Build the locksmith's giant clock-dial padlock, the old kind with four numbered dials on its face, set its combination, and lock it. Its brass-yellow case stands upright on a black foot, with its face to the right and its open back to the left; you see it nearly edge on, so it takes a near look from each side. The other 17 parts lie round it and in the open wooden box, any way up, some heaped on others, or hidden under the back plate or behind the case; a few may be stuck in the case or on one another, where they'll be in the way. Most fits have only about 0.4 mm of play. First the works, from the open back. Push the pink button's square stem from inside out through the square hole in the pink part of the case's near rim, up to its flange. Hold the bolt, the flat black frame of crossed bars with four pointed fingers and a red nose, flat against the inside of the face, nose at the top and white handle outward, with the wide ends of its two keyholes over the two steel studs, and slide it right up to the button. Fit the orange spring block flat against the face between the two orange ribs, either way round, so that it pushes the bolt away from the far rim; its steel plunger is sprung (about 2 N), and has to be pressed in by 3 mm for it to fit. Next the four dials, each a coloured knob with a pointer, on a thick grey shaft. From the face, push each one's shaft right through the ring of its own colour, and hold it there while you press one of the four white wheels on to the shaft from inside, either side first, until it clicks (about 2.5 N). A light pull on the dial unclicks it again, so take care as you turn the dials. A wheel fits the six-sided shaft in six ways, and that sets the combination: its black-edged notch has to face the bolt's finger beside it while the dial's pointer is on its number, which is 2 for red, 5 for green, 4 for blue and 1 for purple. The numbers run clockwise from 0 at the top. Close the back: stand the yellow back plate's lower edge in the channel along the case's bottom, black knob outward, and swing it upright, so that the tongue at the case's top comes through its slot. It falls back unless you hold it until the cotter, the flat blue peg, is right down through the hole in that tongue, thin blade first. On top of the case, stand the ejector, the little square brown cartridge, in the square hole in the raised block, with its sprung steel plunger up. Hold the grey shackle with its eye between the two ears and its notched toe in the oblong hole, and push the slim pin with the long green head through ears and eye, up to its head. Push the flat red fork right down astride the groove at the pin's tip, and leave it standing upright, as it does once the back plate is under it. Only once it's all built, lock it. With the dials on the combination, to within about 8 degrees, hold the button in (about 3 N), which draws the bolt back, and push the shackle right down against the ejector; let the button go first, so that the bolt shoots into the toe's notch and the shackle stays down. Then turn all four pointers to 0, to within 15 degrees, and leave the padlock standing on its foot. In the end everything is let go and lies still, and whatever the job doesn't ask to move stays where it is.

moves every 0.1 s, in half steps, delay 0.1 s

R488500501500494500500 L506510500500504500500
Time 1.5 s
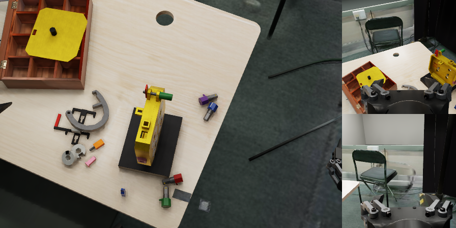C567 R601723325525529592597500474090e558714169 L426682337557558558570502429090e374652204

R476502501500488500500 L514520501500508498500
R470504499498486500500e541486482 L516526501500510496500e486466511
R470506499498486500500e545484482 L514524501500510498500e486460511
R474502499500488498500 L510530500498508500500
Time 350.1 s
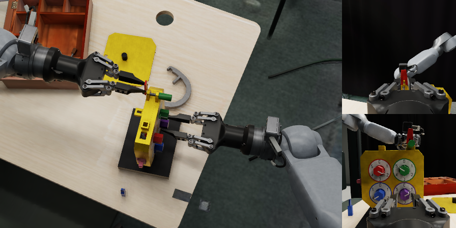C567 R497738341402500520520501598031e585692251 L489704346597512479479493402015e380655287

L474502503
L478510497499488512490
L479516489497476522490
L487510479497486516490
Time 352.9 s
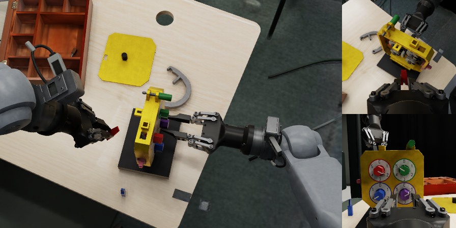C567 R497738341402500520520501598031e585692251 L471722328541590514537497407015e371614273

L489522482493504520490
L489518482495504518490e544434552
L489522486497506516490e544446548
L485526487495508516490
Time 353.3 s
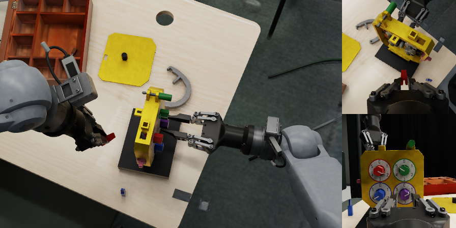C567 R497738341402500520520501598031e585692251 L468725326530595510536499407015e378606281

L483528487495508516490
L484526491495506516490e554454550
L488518493497504512490e558446543
L486520501498508510490
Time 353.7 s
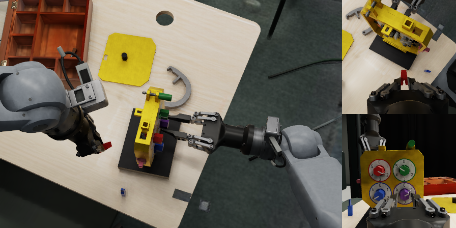C567 R497738341402500520520501598031e585692251 L465730323520598505532499405015e386599290

L486526503498510510490
L484528505500512510490e562464541
L486528503500512510490e572456543
L480524501498510510490
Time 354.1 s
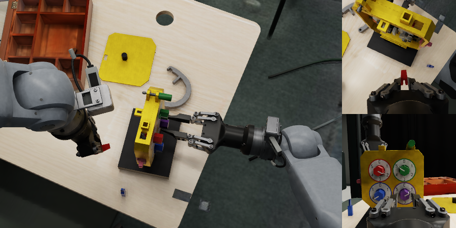C567 R497738341402500520520501598031e585692251 L463734324515599504525500403015e396593297

L484524505500510506490
L489524513502514506490e559478529
L489526513502516506490e572474535
L483526515502516508490
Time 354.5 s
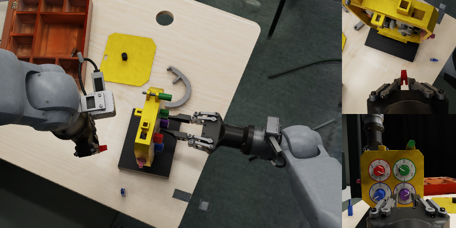C567 R497738341402500520520501598031e585692251 L461739326511599504516502401015e406589302

L484524509502512506490
L490524510502516504490
L491524514502520506490e547498524
L489524515500520506490e551498526
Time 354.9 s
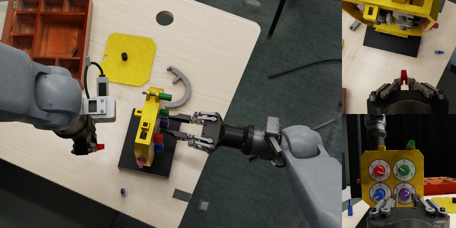C567 R497738341402500520520501598031e585692251 L459744329507600505502505400015e414588308

L486522511500518506490
L486522509498516510490
L490520508499516514490
L494518510499516516490
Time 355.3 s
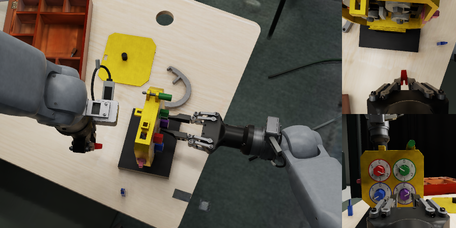C567 R497738341402500520520501598031e585692251 L457748331502600504491504400015e422589311

L496514506499512512490
L496512506498512510490
L494512504499512512490
L496514504499510512490
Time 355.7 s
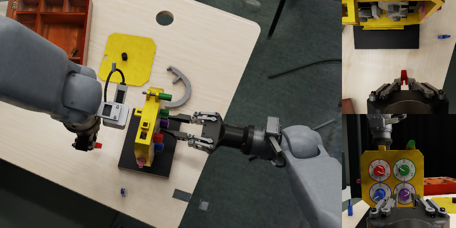C567 R497738341402500520520501598031e585692251 L456750332494600503482502402015e431590315

L498512504498510510490e553504514
L496512504498510510490e552502510
L494506502500506506490
L496508500
